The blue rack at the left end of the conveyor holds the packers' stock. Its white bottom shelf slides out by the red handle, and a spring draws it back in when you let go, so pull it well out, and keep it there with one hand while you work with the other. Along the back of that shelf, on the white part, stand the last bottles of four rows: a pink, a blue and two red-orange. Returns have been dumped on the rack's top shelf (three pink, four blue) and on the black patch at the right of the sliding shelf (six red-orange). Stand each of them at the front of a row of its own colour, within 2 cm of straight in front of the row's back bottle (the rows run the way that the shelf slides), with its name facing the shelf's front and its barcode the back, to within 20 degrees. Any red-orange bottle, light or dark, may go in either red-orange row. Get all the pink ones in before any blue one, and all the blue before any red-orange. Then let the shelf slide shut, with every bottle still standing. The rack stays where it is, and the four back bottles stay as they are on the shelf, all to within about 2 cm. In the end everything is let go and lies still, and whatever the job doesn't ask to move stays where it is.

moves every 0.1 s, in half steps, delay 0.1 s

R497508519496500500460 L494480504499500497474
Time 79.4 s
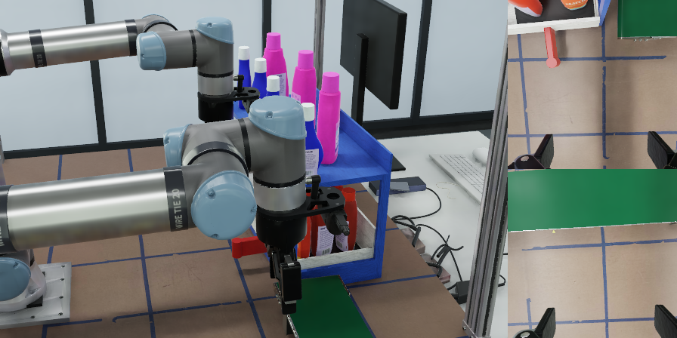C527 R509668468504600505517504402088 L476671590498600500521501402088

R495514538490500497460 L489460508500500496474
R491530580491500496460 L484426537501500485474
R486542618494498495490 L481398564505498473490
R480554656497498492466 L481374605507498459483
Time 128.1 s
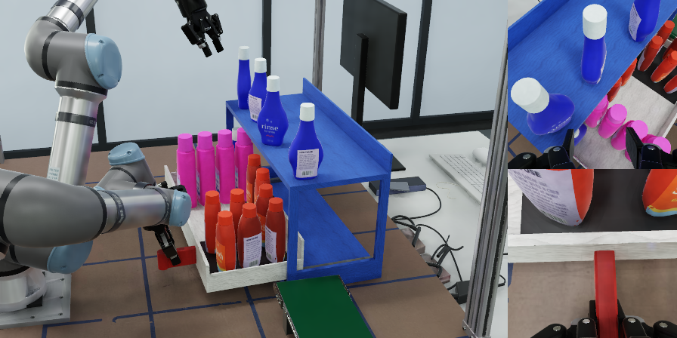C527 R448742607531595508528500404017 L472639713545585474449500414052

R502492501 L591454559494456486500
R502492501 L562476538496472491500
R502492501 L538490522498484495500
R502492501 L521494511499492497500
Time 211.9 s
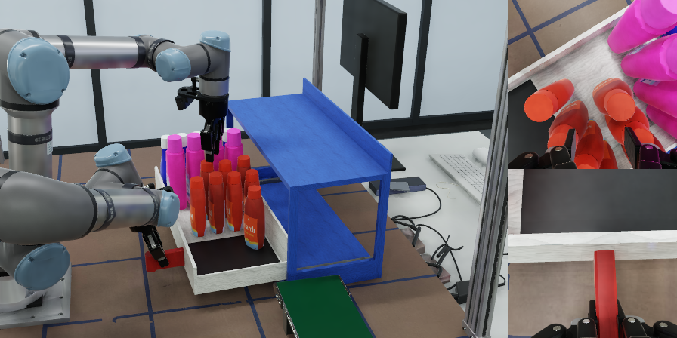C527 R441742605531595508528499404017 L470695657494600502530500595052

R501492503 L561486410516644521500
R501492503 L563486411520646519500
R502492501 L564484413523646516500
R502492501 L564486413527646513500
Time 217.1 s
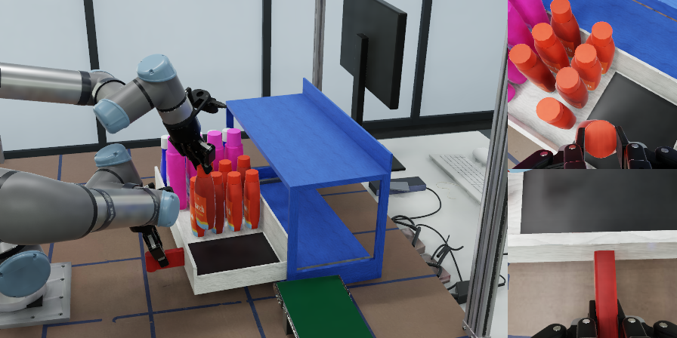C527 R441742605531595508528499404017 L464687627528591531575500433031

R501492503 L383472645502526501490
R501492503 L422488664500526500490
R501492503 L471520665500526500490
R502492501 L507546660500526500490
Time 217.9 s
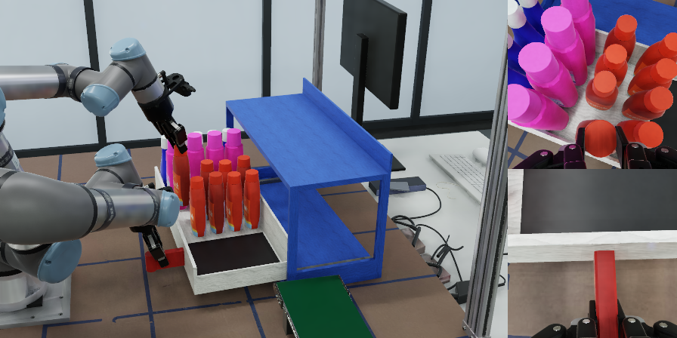C527 R441742605531595508528499404017 L450690659533591526561500421031

R501492503 L507526517
R501492503 L503512508
R502492501 L503506504
R502492501
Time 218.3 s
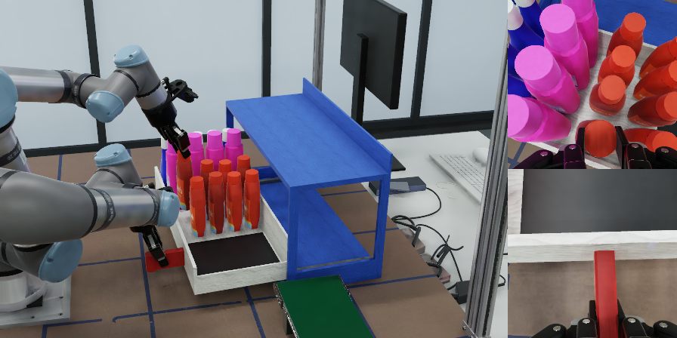C527 R441742605531595508528499404017 L451694662534591525560500420031

R502492501
R501492503
R501492503
R501492503
R502492501 L509514500
R502492501 L518528504
R502492501 L518544504
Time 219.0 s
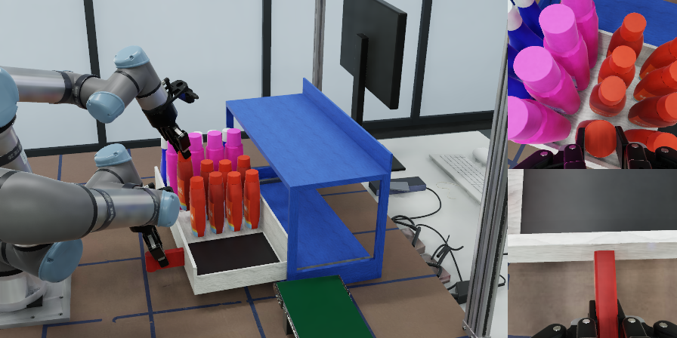C527 R441742605531595508528499404017 L452695662534591525559500419031

R502492501 L516554504
R501492503 L510552503
R501492503 L506546501
R501492503 L504534502500500500515
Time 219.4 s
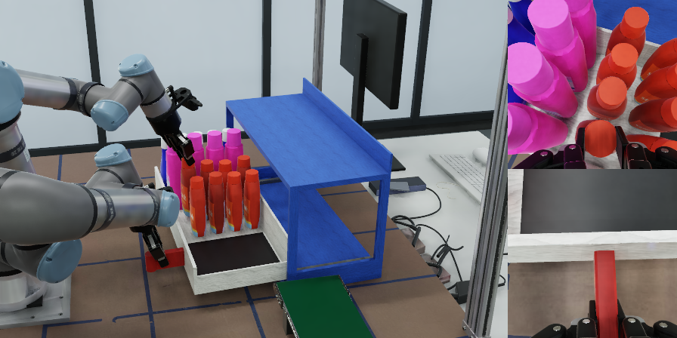C527 R441742605531595508528499404017 L454700662534591525559500419031

R502492501 L502522501500500500515
R502492501 L500514500500500500515
R502492501 L500508500500500500515
R502492501 L500504500500500500514
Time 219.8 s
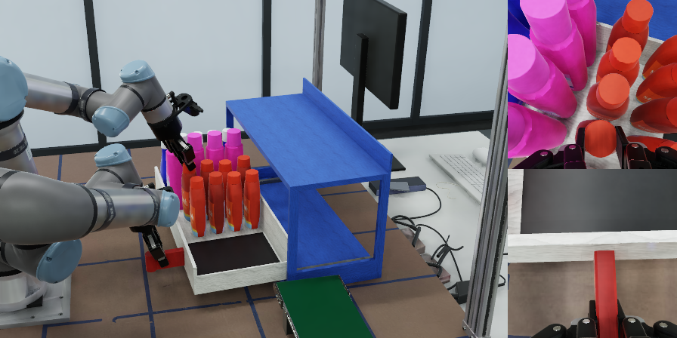C527 R441742605531595508528499404017 L454703663534591525559500419038

R501492503
R501492503
R501492503
R502492501
R502492501
R502492501 L493476496
R502492501 L486454493
R501492503 L476416499498508504500
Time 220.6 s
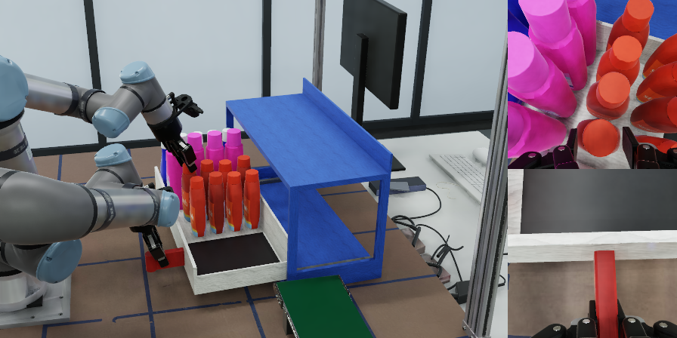C527 R441742605531595508528499404017 L454704662534591525559500419046

R501492503 L466386505496516507500
R501492503 L457362523493532514540
R502492501 L449344539490546520540
R502492501 L448340550489552521540
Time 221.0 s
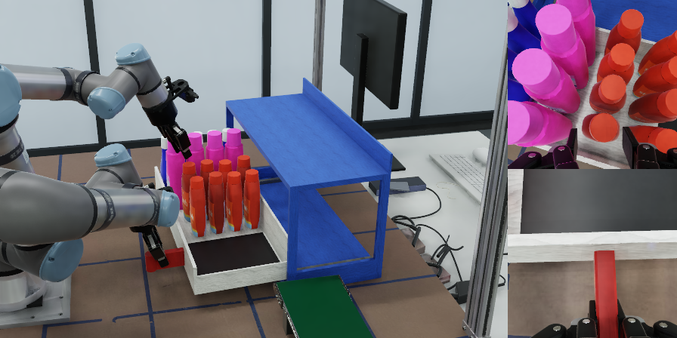C527 R441742605531595508528499404017 L450692663533592521554500416046

R502492501 L447342556489554521540
R502492501 L457364546492544516533
R501492503 L469384536494532513517
R501492503 L480418521496520507500
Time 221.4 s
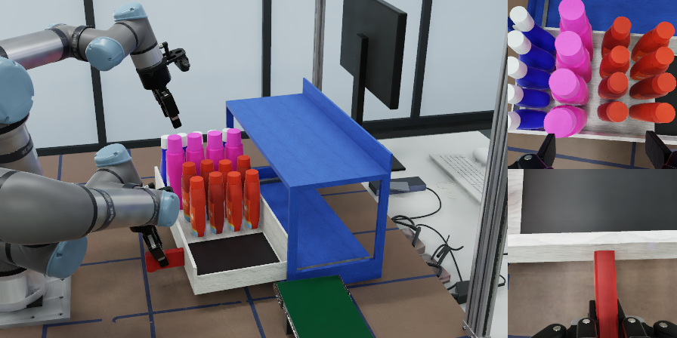C527 R441742605531595508528499404017 L444674669528595511535500406085

R501492503 L489448513498512504500
R502492501 L495470506499506502500
R502492501 L496486503
R502492501 L498492504
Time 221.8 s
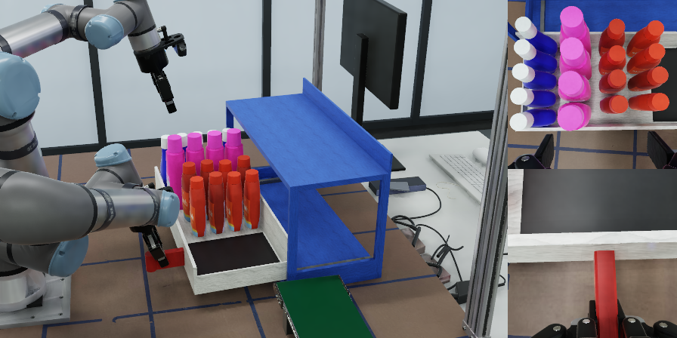C527 R441742605531595508528499404017 L443666671526596508529500404087

R502492501 L499496502
R501492503
R501492503
R501492503
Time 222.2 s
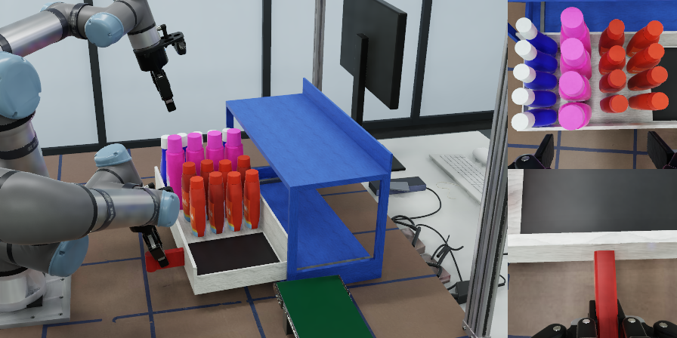C527 R441742605531595508528499404017 L443665671526596508528500404087

R502492501
R502492501
R507492504
R515492505
R529492510
R544492515
R563492521
R580492524
R595492530
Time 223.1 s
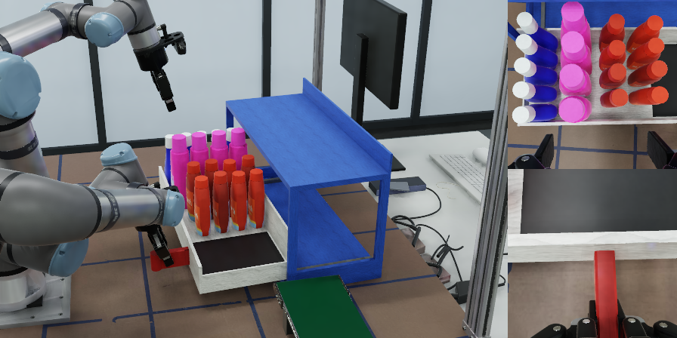C527 R445742606530595508528499404018 L443665671526596508528500404087

R608492534
R621494536
R626494539
R631494539
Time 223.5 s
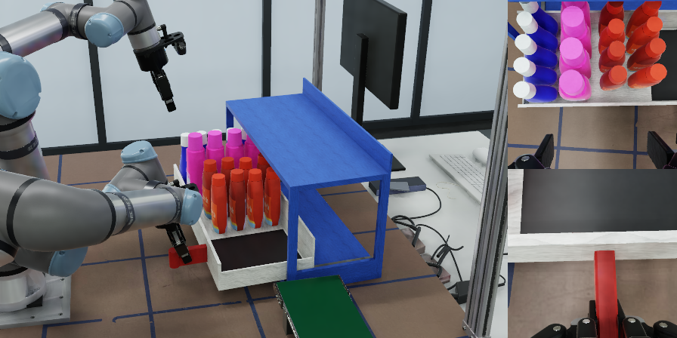C527 R457742610530595508528499404017 L443666671526596508528500404087

R632494540
R632494540
R631494539
R622494537
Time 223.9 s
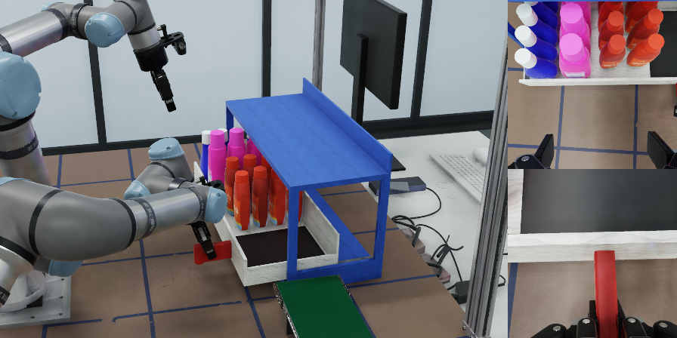C527 R472742614530595508528499404017 L443666671526596508528500404087

R614494535
R599494530
R586494525
R566494520
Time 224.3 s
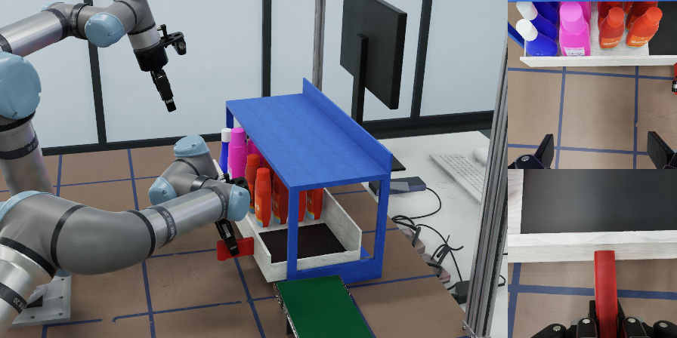C527 R486742618531595508528499404017 L443666671526596508528500404087

R553494515
R536494509503500499533
R524494505503500499533
R516494504503500499533
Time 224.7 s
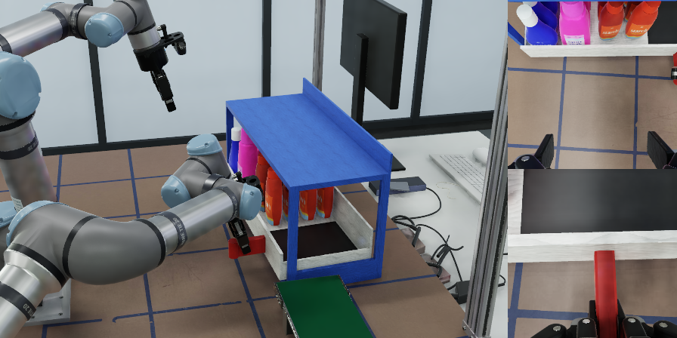C527 R492742620530595509528500404017 L443666671526596508528500404087

R510494503501500498533
R508496502500500500530
R503500499500500500516
R502506496
